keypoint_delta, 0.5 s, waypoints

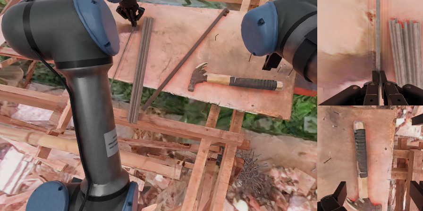R 244 541 404, 0 100 0, -27 0 -96, 87. L -207 731 792, 0 100 0, 97 0 -26, 5. Camera 772, -11 89 44, 99 13 0

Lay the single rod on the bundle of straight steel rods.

R500500500501500504499500496 L550508460496500504505500496
